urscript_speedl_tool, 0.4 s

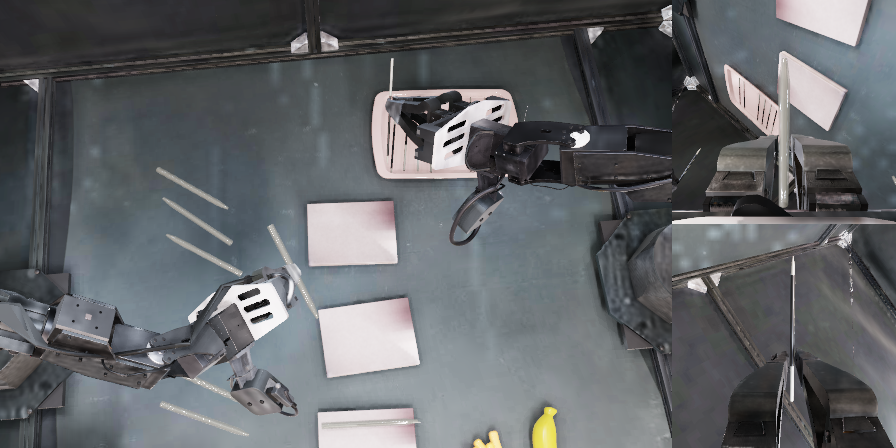R 62 692 380, -75 45 48, -66 -54 -53, 3. L -66 783 202, 54 63 56, -71 69 -10, 7. Camera 937, -1 95 32, 100 1 0

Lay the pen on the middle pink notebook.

speedl(in_tool([-0.036, 0.104, -0.025, 0.01, 0.00, 0.00]), a=5) # right
rq_move(255) # right
speedl(in_tool([0.003, -0.075, 0.007, 0.05, -0.03, 0.48]), a=5) # left
rq_move(255) # left
